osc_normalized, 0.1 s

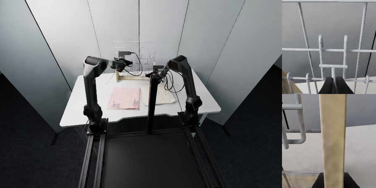R 475 -148 88, 91 -11 -41, -12 -99 0, 11. L 495 125 220, 93 -5 -36, -6 -100 -2, 2. Camera -487 81 780, 71 -8 -70, -11 -99 0

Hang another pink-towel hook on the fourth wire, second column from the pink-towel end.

[0.000, 0.000, 0.000, 0.000, 0.000, 0.000, 1.00, -0.003, 0.000, -0.018, 0.001, 0.006, 0.000, 1.00]
